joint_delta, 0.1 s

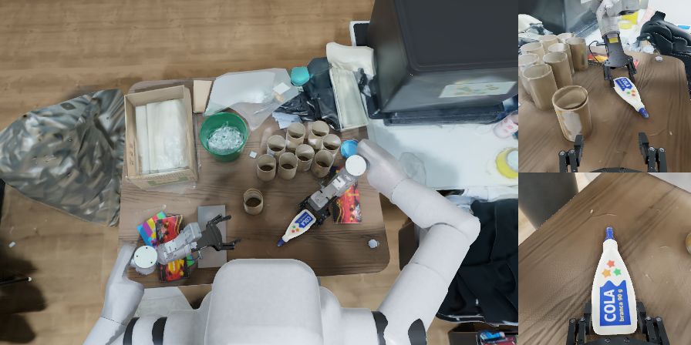R joints 69 40 -106 -69 33 -30 69, 324 -142 23, -45 55 -71, 77 64 1, 54. L joints 35 41 -2 -119 -21 2 -49, 273 100 103, 36 -88 -31, -92 -38 1, 70. Camera 54 9 1201, 34 0 -94, -3 -100 -1

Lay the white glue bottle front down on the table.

R510521500473494503494490 L490504500497476536492501
